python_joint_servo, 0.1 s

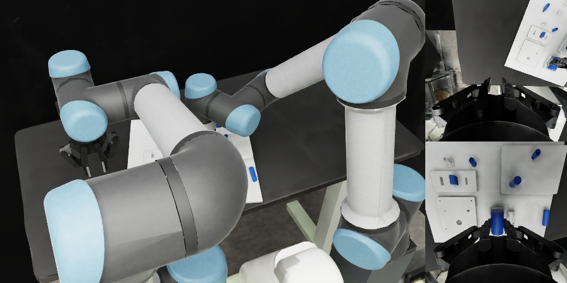R joints -153 -76 121 -136 -90 46, 369 84 59, 0 0 -100, -33 -94 0, 30. L joints -182 -109 126 -107 -90 -2, 342 371 209, -1 0 -100, 0 -100 0, 27. Camera -441 413 974, 67 -30 -68, -41 -91 0
right.servo_j([-2.673, -1.323, 2.116, -2.365, -1.575, 0.804])
right.gripper.move(0.030)
left.servo_j([-3.180, -1.895, 2.201, -1.873, -1.569, -0.041])
left.gripper.move(0.027)

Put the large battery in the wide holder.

right.servo_j([-2.673, -1.316, 2.118, -2.373, -1.576, 0.805])
right.gripper.move(0.000)
